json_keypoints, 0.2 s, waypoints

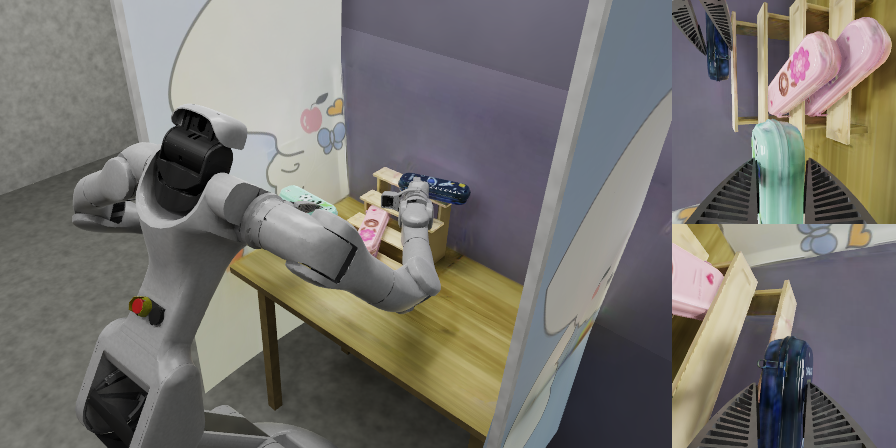R 805 53 270, 81 49 -33, 28 18 94, 46. L 564 251 215, 93 -6 -35, -35 3 -93, 47. Base. Camera -564 -754 1215, 64 52 -56, 63 -77 0
{"right": {"points": [708.1, -5.5, 309.6, 796.0, 46.7, 238.6, 814.4, 58.7, 301.1]}, "left": {"points": [451.7, 258.0, 257.6, 551.8, 251.8, 183.7, 575.5, 250.1, 246.3]}, "base": [0.0, 0.0, 0.000]}

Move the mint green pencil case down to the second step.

{"right": {"points": [717.5, -8.1, 300.9, 806.6, 45.6, 234.9, 822.0, 55.7, 287.4]}, "left": {"points": [451.6, 257.8, 257.6, 553.6, 251.7, 188.6, 573.6, 250.1, 241.2]}, "base": [-0.2, 0.1, 0.000]}
